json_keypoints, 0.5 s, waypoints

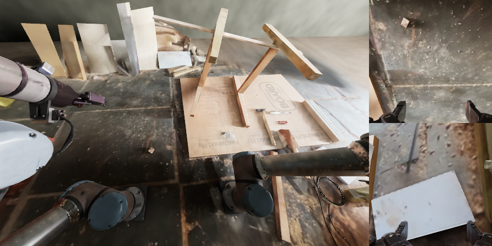R 90 -1065 95, 20 -19 -96, -98 -5 -20, 87. L 372 365 435, 46 -1 -89, -1 100 -1, 88. Camera 71 16 771, 51 -5 -86, -5 -100 3
{"right": {"points": [65.6, -1042.6, 210.0, 142.4, -1062.6, 105.2, 37.5, -1067.7, 84.1]}, "left": {"points": [316.5, 366.0, 541.7, 371.3, 419.2, 434.6, 371.9, 311.6, 435.6]}}

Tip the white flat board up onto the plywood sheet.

{"right": {"points": [41.4, -1050.2, 206.2, 119.6, -1070.4, 102.4, 14.5, -1076.1, 80.1]}}
